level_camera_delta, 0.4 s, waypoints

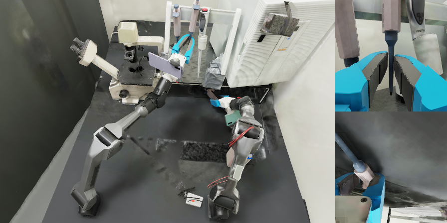R 318 973 749, -17 75 64, -91 12 -38, 35. L 116 573 780, 44 -39 81, 89 6 -46, 8. Camera 992, 2 83 56, 100 -3 0

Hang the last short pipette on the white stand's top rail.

R501504502500500499465 L497530505498500499492
